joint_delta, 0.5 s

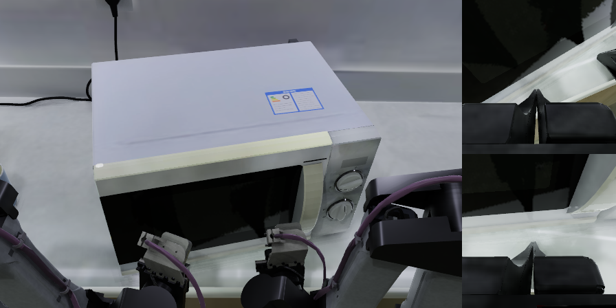R joints 80 97 12 47 70 34, 192 -105 21, 97 10 -21, 11 -99 3, 0. L joints -90 88 13 50 -67 -21, 150 51 62, 92 -37 -17, -38 -93 -3, 0. Camera -255 -13 714, 73 -2 -68, -1 -100 2

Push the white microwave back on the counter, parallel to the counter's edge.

R437659463784602410500 L517701426777475556500
